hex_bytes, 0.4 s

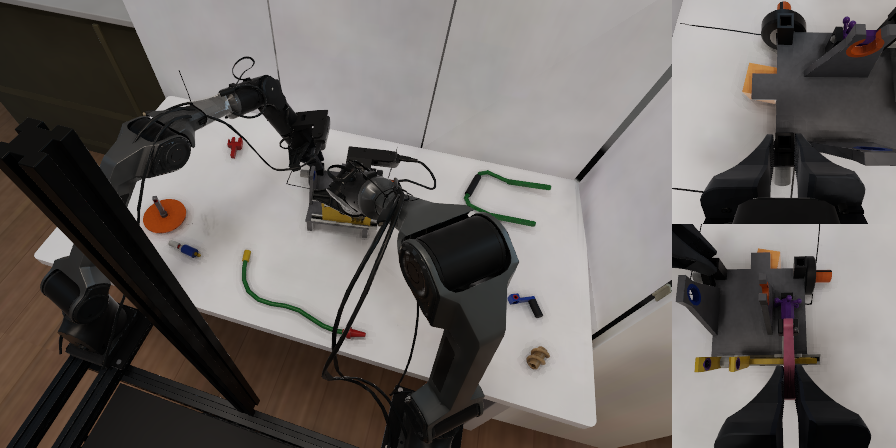R 43 665 515, 8 86 50, 99 0 -16, 10. L -41 717 683, 50 86 -8, -16 0 -99, 18. Camera 799, 0 82 57, 100 0 0

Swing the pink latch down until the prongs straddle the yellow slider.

7A5802861800800800EB7800800800800800800FFF
